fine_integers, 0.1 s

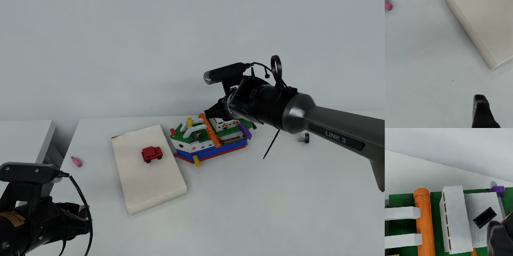R 494 -57 171, 69 0 -72, 18 -97 18, 22. L 224 261 175, 60 -8 -79, -13 -99 0, 33. Camera 37 36 585, 68 1 -73, -1 -100 -3
49405,-5693,17064,28039,3593,11298,2156,22435,26077,17520,29306,-1944,9936,3320

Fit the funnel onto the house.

50931,-4861,17840,28878,1742,12170,0,22434,26100,17529,29307,-1949,9935,3394
